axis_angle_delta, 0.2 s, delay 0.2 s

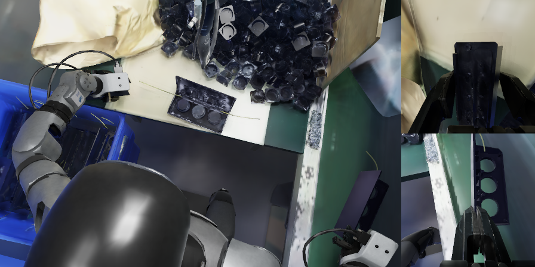R 91 -405 120, 70 -19 -69, -25 -97 1, 2. L 334 284 26, 39 -14 -91, -88 -34 -32, 56. Camera 92 -47 757, 22 6 -97, 24 -97 -1

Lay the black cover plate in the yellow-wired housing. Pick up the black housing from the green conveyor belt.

right position: 4.5 3.5 0.7; rotation: 0.02 0.02 1.00 9.3; gripper: 0.0
left position: -0.1 -0.3 -0.1; rotation: 0.81 0.59 0.06 2.4; gripper: 7.1
